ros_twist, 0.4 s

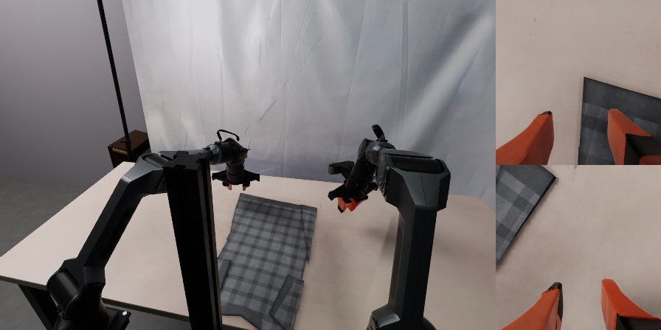R 451 -283 89, 17 10 -98, 48 -88 -1, 31. L 532 87 68, 48 6 -87, 12 -99 0, 43. Camera -272 -95 620, 86 15 -49, 17 -98 0

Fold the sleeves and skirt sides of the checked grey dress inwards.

right_twist: {linear: {x: 0.000, y: -0.001, z: 0.000}, angular: {x: 0.00, y: 0.00, z: 0.00}}
right_gripper: {position: 0.031}
left_twist: {linear: {x: -0.002, y: 0.001, z: -0.001}, angular: {x: 0.00, y: 0.00, z: 0.00}}
left_gripper: {position: 0.044}
